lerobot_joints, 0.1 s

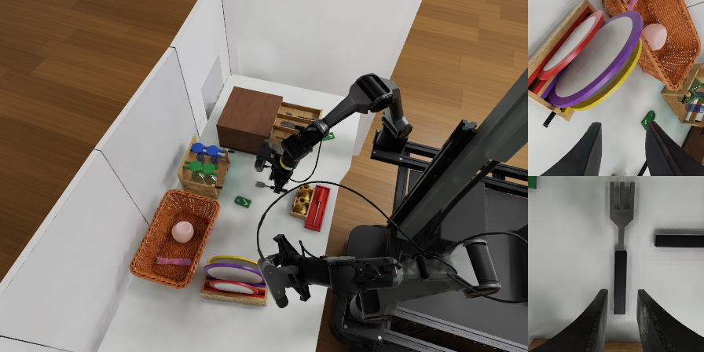R joints 43 121 -83 -10 50 48, 338 -34 63, 17 1 -99, 2 -100 0, 18. L joints 18 53 -42 -28 47 -21, 261 316 263, 65 -15 -74, 57 -55 61, 30. Camera 206 568 1107, 15 -50 -85, -96 -29 0
{"right_j1.pos": 42.7, "right_j2.pos": 120.8, "right_j3.pos": -83.0, "right_j4.pos": -10.1, "right_j5.pos": 50.2, "right_j6.pos": 48.5, "right_grip.pos": 18, "left_j1.pos": 18.4, "left_j2.pos": 53.2, "left_j3.pos": -41.9, "left_j4.pos": -27.7, "left_j5.pos": 47.4, "left_j6.pos": -20.8, "left_grip.pos": 30}

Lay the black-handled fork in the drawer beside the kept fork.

{"right_j1.pos": 42.7, "right_j2.pos": 120.9, "right_j3.pos": -83.1, "right_j4.pos": -10.2, "right_j5.pos": 50.2, "right_j6.pos": 48.5, "right_grip.pos": 18, "left_j1.pos": 18.4, "left_j2.pos": 53.2, "left_j3.pos": -41.9, "left_j4.pos": -27.7, "left_j5.pos": 47.4, "left_j6.pos": -20.8, "left_grip.pos": 30}
